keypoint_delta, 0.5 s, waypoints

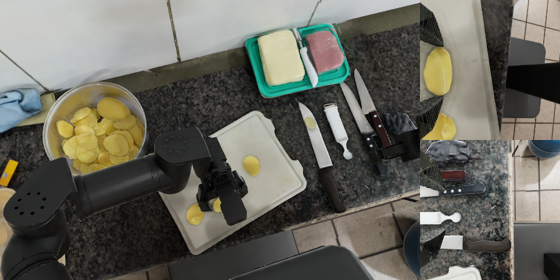R 416 796 140, 0 100 0, -97 0 -25, 56. L 40 947 31, 14 93 -35, -93 0 -37, 71. Camera 958, 0 98 22, 100 0 0

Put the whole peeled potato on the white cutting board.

R500500500504500501496500499 L496488500494502499510501507
